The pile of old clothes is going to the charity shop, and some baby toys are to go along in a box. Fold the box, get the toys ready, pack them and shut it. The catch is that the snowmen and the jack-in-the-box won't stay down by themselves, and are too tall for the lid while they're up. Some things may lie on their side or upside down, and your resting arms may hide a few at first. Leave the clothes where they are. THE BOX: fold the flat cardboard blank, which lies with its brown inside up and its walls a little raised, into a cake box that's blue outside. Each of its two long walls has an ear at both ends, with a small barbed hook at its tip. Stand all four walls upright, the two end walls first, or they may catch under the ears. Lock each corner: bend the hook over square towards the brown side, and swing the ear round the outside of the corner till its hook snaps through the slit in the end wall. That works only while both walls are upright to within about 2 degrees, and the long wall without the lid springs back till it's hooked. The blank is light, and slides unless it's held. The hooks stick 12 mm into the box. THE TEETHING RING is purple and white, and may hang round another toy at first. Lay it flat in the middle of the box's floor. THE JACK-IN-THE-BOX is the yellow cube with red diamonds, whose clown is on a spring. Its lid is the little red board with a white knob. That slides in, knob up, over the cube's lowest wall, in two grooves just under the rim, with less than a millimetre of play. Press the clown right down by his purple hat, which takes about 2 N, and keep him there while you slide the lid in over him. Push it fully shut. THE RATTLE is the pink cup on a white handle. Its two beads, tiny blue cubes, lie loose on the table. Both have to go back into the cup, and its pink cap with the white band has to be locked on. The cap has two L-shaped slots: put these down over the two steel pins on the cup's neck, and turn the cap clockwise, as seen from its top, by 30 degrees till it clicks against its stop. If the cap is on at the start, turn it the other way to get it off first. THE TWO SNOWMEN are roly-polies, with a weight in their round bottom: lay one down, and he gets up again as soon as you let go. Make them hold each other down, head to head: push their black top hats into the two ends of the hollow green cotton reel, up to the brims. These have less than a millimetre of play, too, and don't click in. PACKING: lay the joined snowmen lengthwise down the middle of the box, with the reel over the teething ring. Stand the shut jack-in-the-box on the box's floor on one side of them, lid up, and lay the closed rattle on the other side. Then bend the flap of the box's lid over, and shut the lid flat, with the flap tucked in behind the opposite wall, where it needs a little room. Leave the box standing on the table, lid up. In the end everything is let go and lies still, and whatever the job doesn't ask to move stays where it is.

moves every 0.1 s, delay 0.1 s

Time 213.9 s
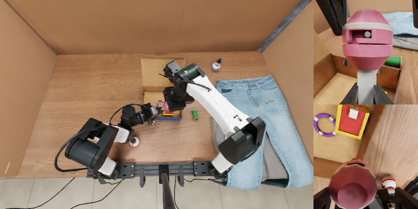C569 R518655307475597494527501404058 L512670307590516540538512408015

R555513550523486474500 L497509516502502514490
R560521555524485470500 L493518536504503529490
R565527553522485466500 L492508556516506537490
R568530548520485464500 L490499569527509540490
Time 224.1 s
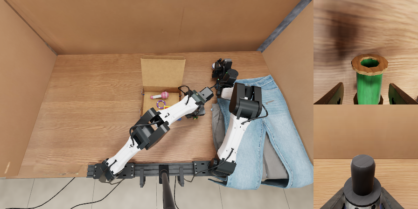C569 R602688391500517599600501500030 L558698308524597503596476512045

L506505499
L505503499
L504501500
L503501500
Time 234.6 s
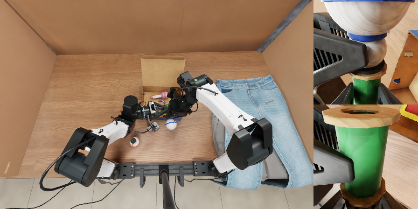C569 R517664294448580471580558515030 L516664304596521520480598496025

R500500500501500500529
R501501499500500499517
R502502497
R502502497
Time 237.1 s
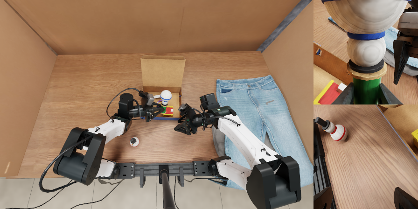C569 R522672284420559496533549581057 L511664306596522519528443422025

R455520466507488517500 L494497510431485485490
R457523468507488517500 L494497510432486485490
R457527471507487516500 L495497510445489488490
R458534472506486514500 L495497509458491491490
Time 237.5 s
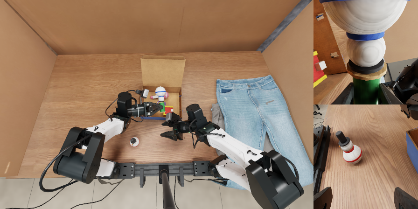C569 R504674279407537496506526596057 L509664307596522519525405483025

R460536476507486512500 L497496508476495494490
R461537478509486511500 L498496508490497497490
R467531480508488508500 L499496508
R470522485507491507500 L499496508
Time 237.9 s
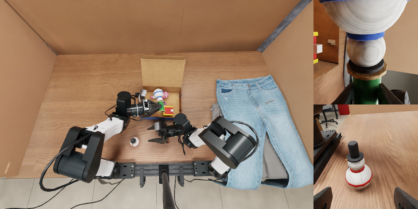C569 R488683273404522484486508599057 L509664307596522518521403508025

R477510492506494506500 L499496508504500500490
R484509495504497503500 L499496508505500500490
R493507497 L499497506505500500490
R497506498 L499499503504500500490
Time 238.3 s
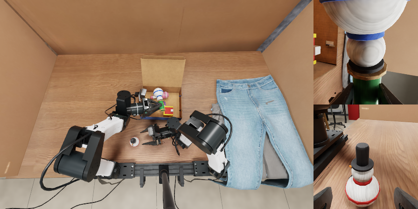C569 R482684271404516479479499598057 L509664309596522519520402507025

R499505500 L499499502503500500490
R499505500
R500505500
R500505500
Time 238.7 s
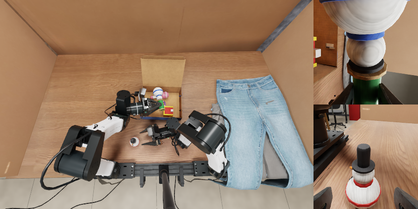C569 R482685271404516479479499598057 L508664309596521519521402505025

R500505500
R500503500
R501502500
hold
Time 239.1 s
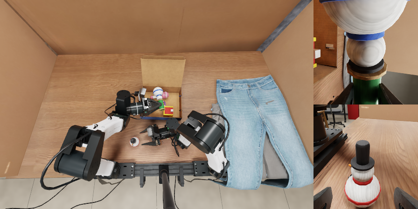C569 R481686271403517480480499598057 L508664309596521519520402505025

hold
hold
R492503497500496500500
R485504496500493500500
R483503496500492500500
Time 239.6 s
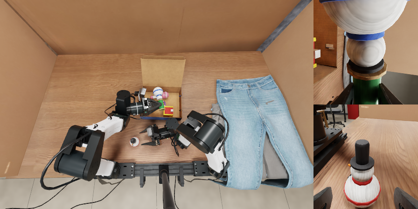C569 R479687271404517479478500598057 L508663309596521519520402505025

R485501495500494501500
R487500494500495501500
R488501493500496500500
R489500496
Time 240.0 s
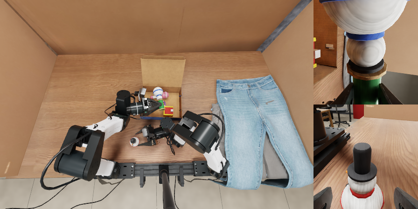C569 R475687270405517474473499596057 L508663309596521519520402505025

R491501498
R491502499
R491502499
R491501499
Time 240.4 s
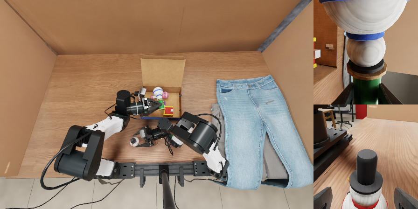C569 R473687268405517473472498596057 L508663309596521519520402505025

R493501501
R496501502
R497501502
R497501502
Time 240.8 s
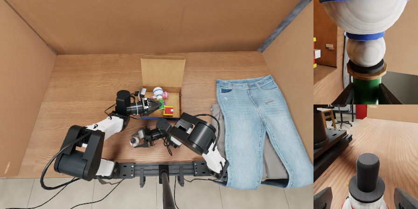C569 R471688268405517473472498596057 L508663309596521519520402505025

R497501502
R498501501
hold
hold
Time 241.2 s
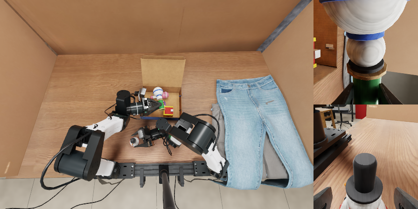C569 R471688269405517473472498596057 L508663309596521519520402505025

hold
hold
hold
R500500500499500500462
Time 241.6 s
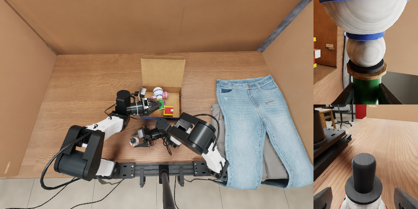C569 R471688269405517473472499596057 L508663309596521519520402505025

R500500500499500500462
R500499500500500500482
R500499500500500500490
R500499500500500500490
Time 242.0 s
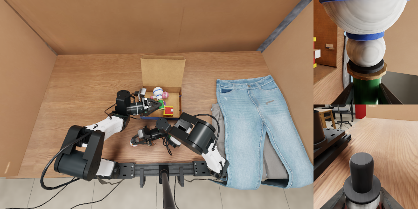C569 R471688269405517473473500596030 L508663309596521519520402505025

R500499500500500500490
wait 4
R500482500
R501465500
R510443500496504503490
R518424501494509509490
R527429505487514506490
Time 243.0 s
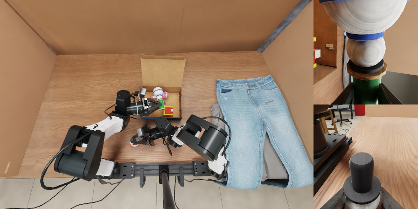C569 R473676268405517475476505597030 L508663309596521519520402505025

R534444509479517500490
R539464515471520489490
R540473518467521482490
R539477519467521480490
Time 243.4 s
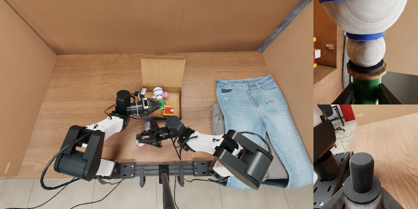C569 R486667270405529487499539592030 L508663309596521519520402505025

R536476521469521481490
R530472526472521482490
R527470528474520483490
R525474528475519481490
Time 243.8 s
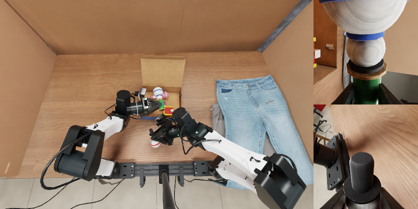C569 R500668273418557489539567563030 L508663309596521519520402505025

R523478527475517479490
R519484527474515476490
R517490528474514474490
R510493531481511480490
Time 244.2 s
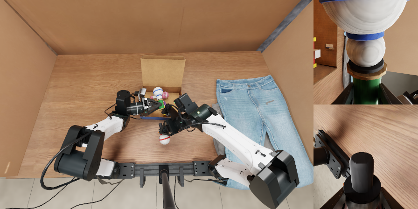C569 R511665278440577476572564527030 L508663309596521519520402505025

R505494535488509487490
R500494532496506495490
R497494527500503500490
R496493517501501503490
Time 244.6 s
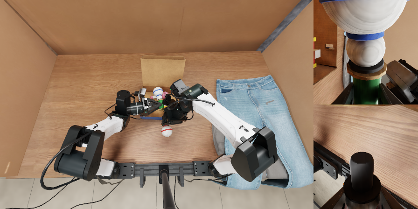C569 R512665287450582472582555515030 L508663309596521519520402505025

R496493511501501504490
R497493506501500504490
R496492506501500504490
R496492506501500504490
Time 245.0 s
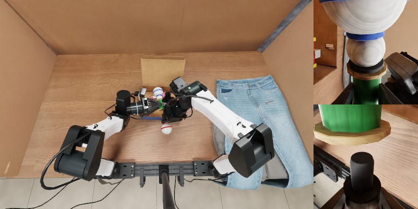C569 R512665288450582472582555515030 L508663309596521519520402505025

R496493506501500504490
R497494503501500504490
R497496501500500503490
R498497500
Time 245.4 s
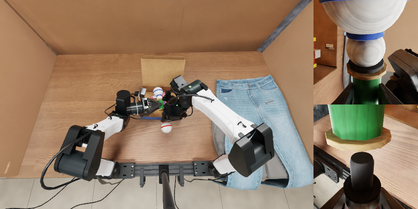C569 R512664290449582473582556515030 L508663309596521519520402505025

R498497500
R499498500
hold
hold
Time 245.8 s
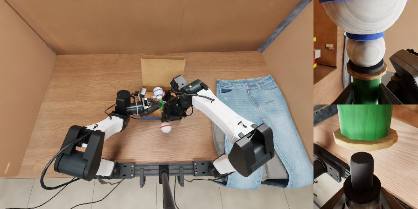C569 R511664290448581473581557515030 L508663309596521519520402505025

hold
R500501503499499500490
R501501506
R501502507499499500490
R500502506
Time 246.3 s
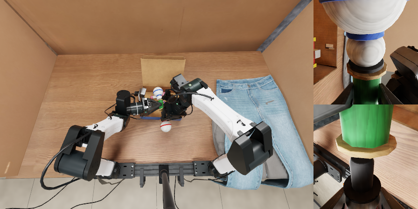C569 R511664291448580472580558515030 L508663309596521519520402505025

R499501507
R498501506
R499501506
R499501506
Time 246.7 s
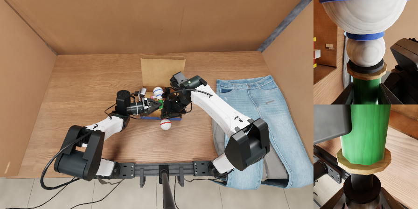C569 R511664293448580472580558515030 L508663309596521519520402505025

R499501505
R499501504
hold
hold
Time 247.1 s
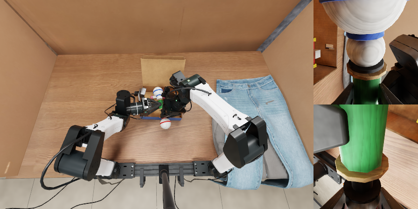C569 R511664294448580471580558515030 L508663309596521519520402505025

hold
R499500506
R498500509
R498500508
R499500506
R499500506
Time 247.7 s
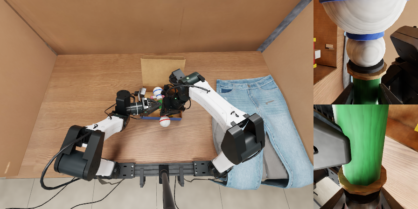C569 R510664297448580471580558515030 L508663309596521519520402505025

R498500508499499501490
R498500509
R498501508
R499501505
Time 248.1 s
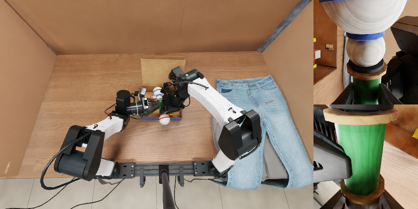C569 R510664299448580470580558514030 L508663309596521520520402505025

R499501504
R500500503
R500500503 L501500498
R500500503 L501500498
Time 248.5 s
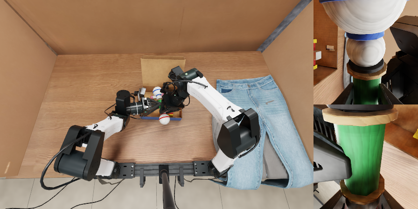C569 R510664300448579469580558515030 L508663310596521520521402505025

R500500503 L501500498
R500500503 L501500498
R500500502 L501500498
R500500502
R500500502
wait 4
R500500502501501500525
R500500501501501500525
R501501498500500499515
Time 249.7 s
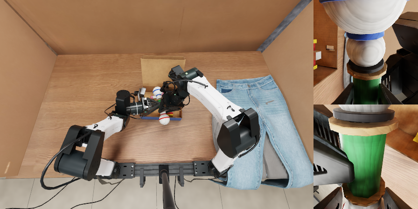C569 R509663302446579471579559515053 L508664310596521520520402505025

R501503494
R501503494
R501503494
R510491500
R519479505
R528474506501500501500
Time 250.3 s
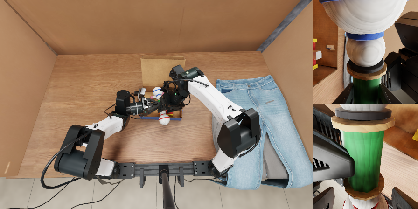C569 R512660300447579468580558512053 L508664309596521519520402505025

R536479506504499504500
R544492491503497506500
R546496479505496509500
R541508467504495509500 L500501504506509507490
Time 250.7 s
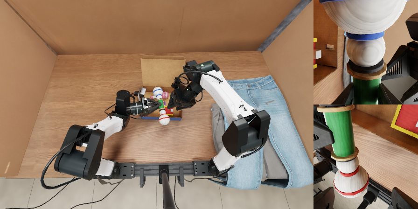C569 R526657301444577470579561509053 L508664309596521519520402505025

R533517463504495509500 L501503507512518514490
R524522464503495508500 L504494513526527516490
R519523468504495508500 L505484522540533513490
R513516476504496506500 L505487523543536511490
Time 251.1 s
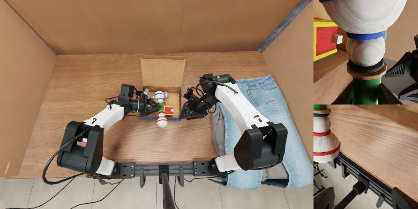C569 R536664289439574470575566510053 L508667308591541497541409506025

R509511481503496505500 L504495522542537511490
R504504489503497504500 L503502521540538513490
R502502493502498503500 L503505519536538514490
R501500496502498503500 L504508516533538515490
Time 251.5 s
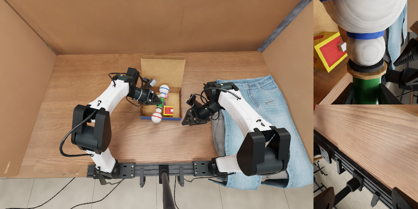C569 R538667286438572469573568512053 L508666314579558479550420465025

R501500496502499502500 L503510515530537516490
R500500495 L501513514527536518490
R500500495 L499515513524535519490
R500500496 L498516513523534520490
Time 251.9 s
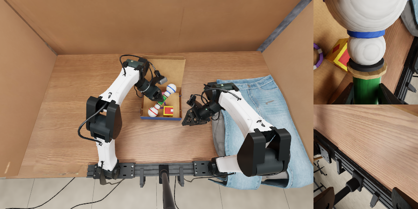C569 R538667285437572470572568513053 L510668318557577472542443429025

L496517513521533522490
L495517513521533523490
L494518514520533524490
L492518514520532524490
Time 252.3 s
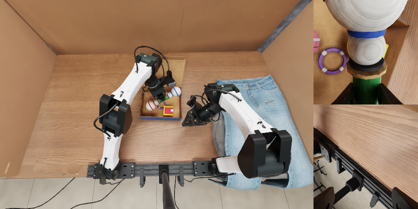C569 R538667285437572470571569514053 L511672322532592476524468408025

L491517515519531525490
L489514512516526522490
L488511511513520519490
L488507509508513514490
